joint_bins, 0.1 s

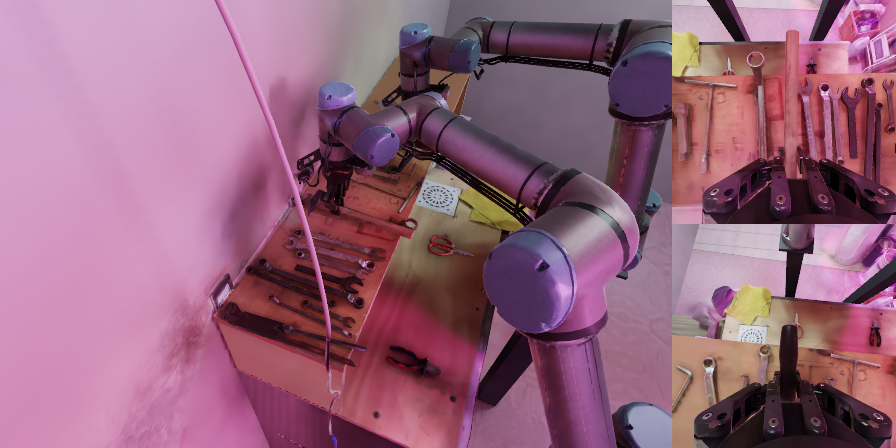R joints 78 -72 84 -93 -92 -17, 587 -313 365, -14 -1 -99, -9 100 0, 26. L joints 58 -55 60 -94 -90 -30, 689 31 363, 0 0 -100, 2 100 0, 22. Camera 405 698 1092, 27 -62 -74, -92 -40 0

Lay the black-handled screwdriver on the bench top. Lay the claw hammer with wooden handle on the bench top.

128 128 128 128 128 128 0 128 128 128 128 128 128 0
